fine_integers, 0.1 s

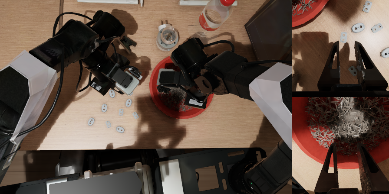R 233 -215 45, 1 2 -100, 95 -33 0, 27. L 263 -42 44, -41 -43 -80, -71 70 -1, 21. Camera 149 -19 850, 10 -9 -99, -14 -99 8
23349,-21504,4468,-25476,-18160,-281,2732,26327,-4233,4376,9704,-23439,3340,2066

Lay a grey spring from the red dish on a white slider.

22964,-22073,3529,-25519,-18222,96,2850,26309,-4404,3311,9648,-23461,3180,2178
